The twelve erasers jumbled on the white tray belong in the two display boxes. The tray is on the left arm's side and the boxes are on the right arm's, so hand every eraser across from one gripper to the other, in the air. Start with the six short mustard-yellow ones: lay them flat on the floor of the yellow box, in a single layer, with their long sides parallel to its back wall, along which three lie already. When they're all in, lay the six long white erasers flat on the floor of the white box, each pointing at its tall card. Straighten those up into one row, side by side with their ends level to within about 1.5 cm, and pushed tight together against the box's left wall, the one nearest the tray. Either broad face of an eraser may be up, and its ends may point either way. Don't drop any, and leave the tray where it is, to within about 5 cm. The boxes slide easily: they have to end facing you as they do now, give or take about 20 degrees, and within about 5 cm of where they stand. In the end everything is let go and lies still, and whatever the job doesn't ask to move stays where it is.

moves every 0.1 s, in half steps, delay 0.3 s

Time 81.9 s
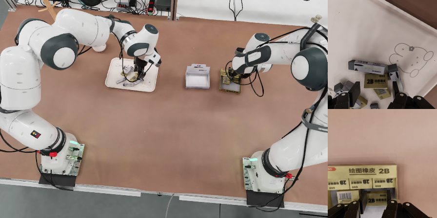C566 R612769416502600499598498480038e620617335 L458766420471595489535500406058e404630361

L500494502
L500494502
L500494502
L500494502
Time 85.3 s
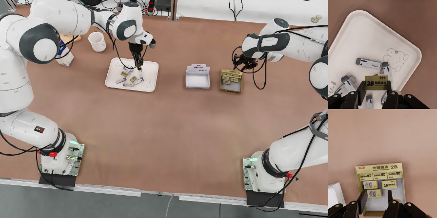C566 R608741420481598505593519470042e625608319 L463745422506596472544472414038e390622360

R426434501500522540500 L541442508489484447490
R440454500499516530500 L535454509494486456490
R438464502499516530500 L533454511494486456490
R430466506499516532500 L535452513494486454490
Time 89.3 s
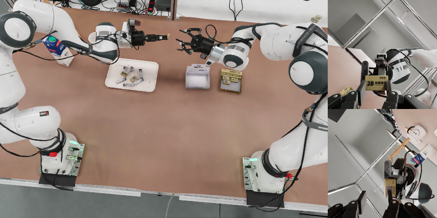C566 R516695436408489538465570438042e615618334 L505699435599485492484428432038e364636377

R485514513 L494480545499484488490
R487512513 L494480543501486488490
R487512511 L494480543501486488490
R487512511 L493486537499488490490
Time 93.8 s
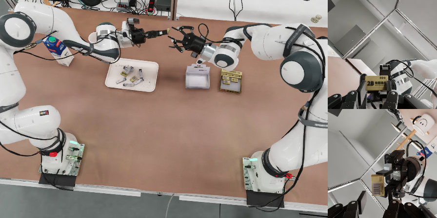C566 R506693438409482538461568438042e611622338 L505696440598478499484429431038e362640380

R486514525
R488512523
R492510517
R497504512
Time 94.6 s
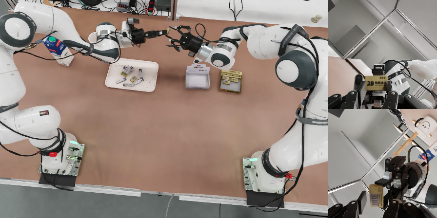C566 R504695442410481539459569440042e610625342 L505696440598478499484429431038e362640380

R503496494
R503496494
R501496494
R503496494
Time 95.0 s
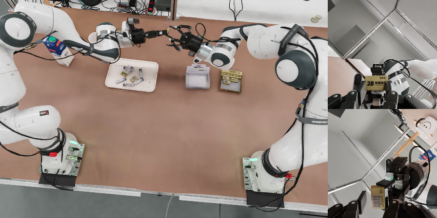C566 R504695443410480539459569440042e610626342 L505696440598478499484429431038e362640380

R503498494
R503498494
R503498494
R503500494
R503500494
R501502494
R502502496
hold
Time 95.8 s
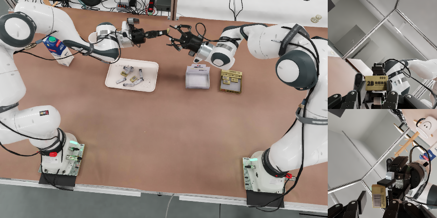C566 R504694442410480539459569440042e611625342 L505696440598478499484429431038e362640380

hold
hold
hold
R500498502500500500460
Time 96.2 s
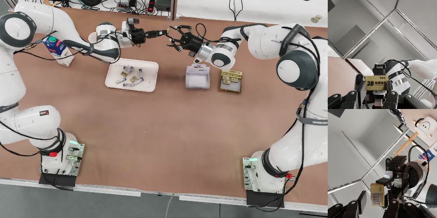C566 R504695441410481539459569440042e611625341 L505696441598478499484429431038e362640380

R500498500500500500460
R500498500500500500460
R500498502500500502477
R500498502500500502480
R500498502500500502480
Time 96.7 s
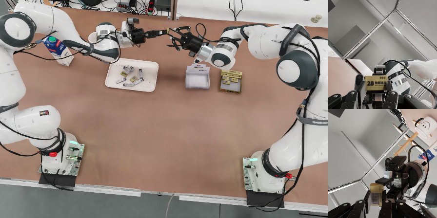C566 R504695441410481539459569440020e611625341 L505696441598478499483429431038e362640380

R500498502500500502480
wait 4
L500500498500500500515
L500500498500500500515
L500500498500500500515
L500500498500500500510
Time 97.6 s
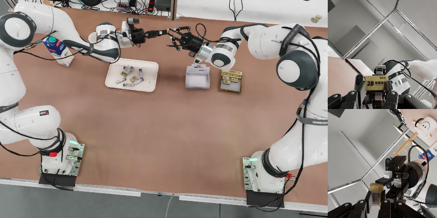C566 R504695441410481539459569440020e611625341 L505696441598478499483429431038e362640380

R500504502 L500500500
R498506500
R498504500
R498504500
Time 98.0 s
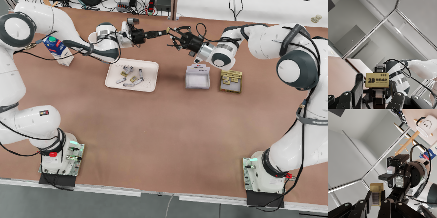C566 R505694442410480539458569440020e611624341 L504696440598478499484429431053e362639379

R498504500
R498504500
R498504500
R515508493498500498490 L484502501502498502500
R533512485496500496490 L468506501
R558520475485496487490 L456512498511498513500
R579520463478492480490 L449514495520500522500
R592520453471488473490 L449518489527502532500
R598516449469488467490 L450526482530504539500
R584510450473490470490 L460526482528504538500
R580514448473490468490 L462532479530506537500
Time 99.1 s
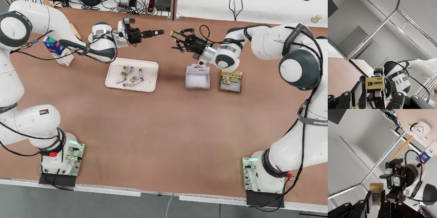C566 R513700440409488539463564433020e613622339 L498697442599483500489432427053e360636377

R579522446473490466490 L462536479530506539500
R572524451475490470490 L464534483527506534500
R578526455475492470490 L462536483527508536500
R582530454473492468490 L462538483529510535500
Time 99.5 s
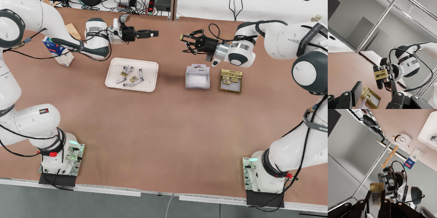C566 R525703435407507535475558422020e617615331 L492700440600500499499441419053e360628370

R575528459475494470490 L466534485527510534500
R579526461475496468490 L466534485529510533500
R581528458475496466490 L466536483529512535500
R573524461477496470490 L470534485527512532500
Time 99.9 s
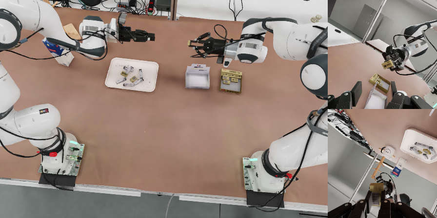C566 R536708431408524530485549414020e620611325 L487705439599515497505451413053e362622365

R579524463477498468490 L470534485527512534500
R585528460477498466490 L472538484529514535500
R577526465479498470490 L477534486527514532500
R579526465479500468490 L479534486527516534500
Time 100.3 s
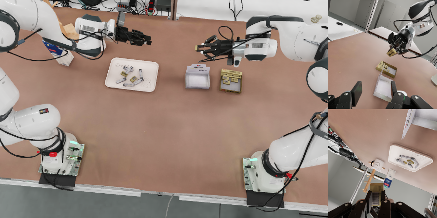C566 R546714427412540524492538408020e622609321 L482709437596529496507462408053e364618360

R585528462479500464490 L477536486529518535500
R575526467481502468490 L479532488527516532500
R579524467481502466490 L479532488527516532500
R585526464481504464490 L477534486527518534500
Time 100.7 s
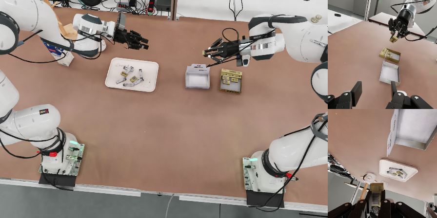C566 R557720423419556518498527404020e623607318 L478715434590543494506475403053e366615357

R579524467483504465490 L479532488525518532500
R581524466485504465490 L477532488525520532500
R585526466484504461490 L477532488525520534500
R577522469487504465490 L479528490523518530500
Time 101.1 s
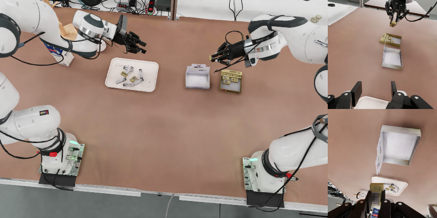C566 R568725419429570511499515401020e624606315 L475720432582556493501486401053e369613354

R582524470487506463490 L479528490523520530500
R585526468488508461490 L479530488523520532500
R580522473491506465490 L479528492521518530500
R582524470493508463490 L479528490519520532500
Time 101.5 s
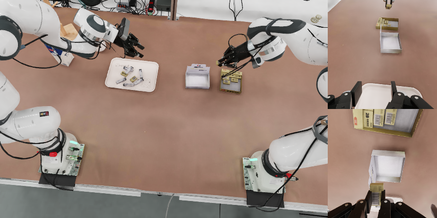C566 R579730415442581506498506400020e624606314 L471725430573568493493497400053e371612351

R586526470492508461490 L479528490519522532500
R578524473495508462490 L481524492517518531500
R578526473495508462490 L481526492519518530500
R582530472496508460490 L479528490519522532500
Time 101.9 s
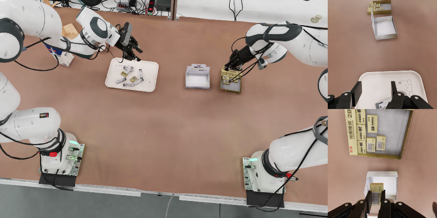C566 R588735412455589502495499400020e625605313 L468730428564577492483504401053e373611350

R574526477499508464490 L481524492517520529500
R570536477500508462490 L481526492519522530500
R570544479500508460490 L477530492519524534500
R555538485503506466490 L483522494517520529500
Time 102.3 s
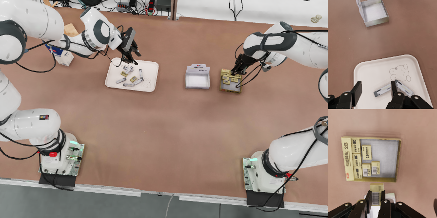C566 R601742408475597498488495401020e625605313 L463736425550586492470509405053e376611349

R533548493504504474490 L483524492517522531500
R516560503504502478490 L479528492517526533500
R509550507505500484490 L484522495515520527500
R503536510503498490490 L483524494515522529500
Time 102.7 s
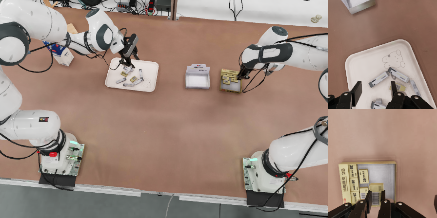C566 R610748404491600498482496402020e625606314 L460741423537593493458510410053e378611348

R503518512503496494490 L481526492515526531500
R505504514504496496490 L484522495513522527500
R505498516506496495490 L487522493508520523500
R503496516506496495490 L488520495506518524500
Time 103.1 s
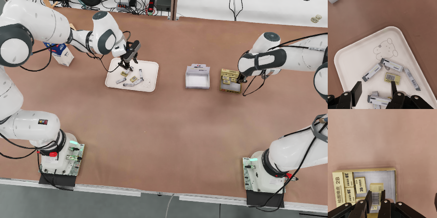C566 R610755403496600497480496402020e624607317 L456746421522597496446509417053e380611348

R501498512504496496490 L488520497506518522500
R499498508 L492520499506516520500
R498500504 L500514502505512514500
R500500504 L500516504505510514500
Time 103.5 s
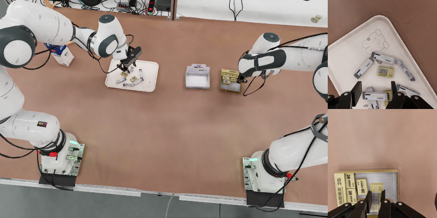C566 R611754404498600499481499402020e624607318 L452749419512599497437505423053e382611348

L500518504505510516500
L498522502504512518500
L500522502503512516500
L507518505503508512500
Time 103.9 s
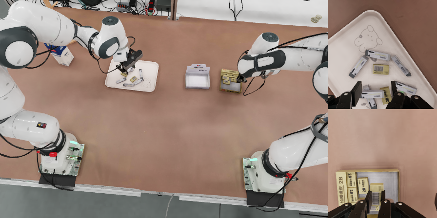C566 R611754405498600499482499402020e624607318 L451750418506600498433503426053e383611347

L509516509503506508500
L511514511503504506500
L511514513503502506500
L511514513503502506500
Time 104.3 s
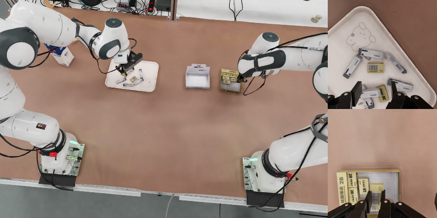C566 R611754405498600500482499402020e624607318 L449751417501600499430500429053e384611347

L511514511
L515512511
L515508511
L511504511
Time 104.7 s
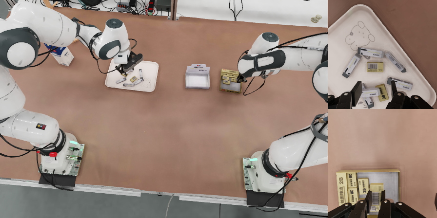C566 R611754405498600499482499402020e624607318 L449752417500600500429500429053e384612347

L505500510
L501498506
hold
hold
